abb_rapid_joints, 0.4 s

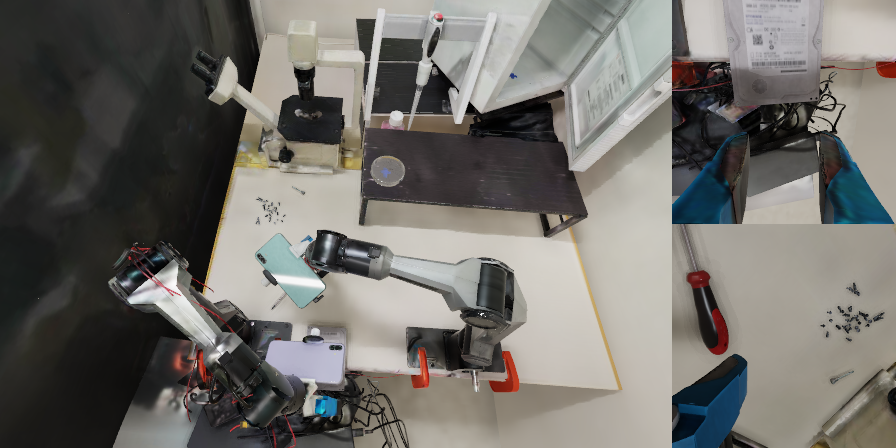R joints 75 102 -89 -16 64 80, 200 96 107, 35 22 -91, 61 69 39, 59. L joints -127 72 -53 13 66 5, -145 63 73, 1 -22 -97, -2 -97 22, 65. Camera -124 40 899, 46 1 -89, 5 -100 2
T_ROB_R: MoveAbsJ [75.3,102.1,-89.0,-16.2,64.5,80.3], vmax, fine, tool0;
T_ROB_R: g_MoveTo 58.7;
T_ROB_L: MoveAbsJ [-127.3,72.1,-53.4,13.1,65.9,5.1], vmax, fine, tool0;
T_ROB_L: g_MoveTo 64.5;

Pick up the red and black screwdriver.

T_ROB_R: MoveAbsJ [78.3,105.2,-91.0,-16.8,67.2,78.8], vmax, fine, tool0;
T_ROB_R: g_MoveTo 58.0;
T_ROB_L: MoveAbsJ [-127.3,72.1,-53.3,13.0,65.9,5.1], vmax, fine, tool0;
T_ROB_L: g_MoveTo 63.9;
